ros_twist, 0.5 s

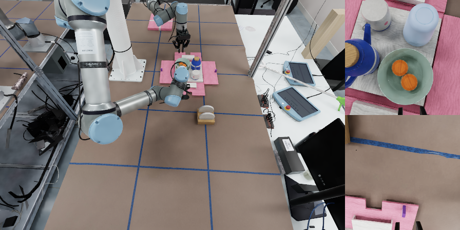R 409 -319 122, -3 46 -89, -99 -15 -5, 27. L 414 91 136, 1 -12 -99, -96 -28 2, 28. Camera 401 -1120 1004, -2 56 -83, 100 4 0

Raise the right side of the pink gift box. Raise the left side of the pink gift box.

right_twist: {linear: {x: 0.000, y: 0.001, z: 0.000}, angular: {x: 0.00, y: 0.01, z: 0.00}}
right_gripper: {position: 0.027}
left_twist: {linear: {x: -0.020, y: 0.201, z: -0.031}, angular: {x: -0.16, y: -0.05, z: -0.32}}
left_gripper: {position: 0.027}
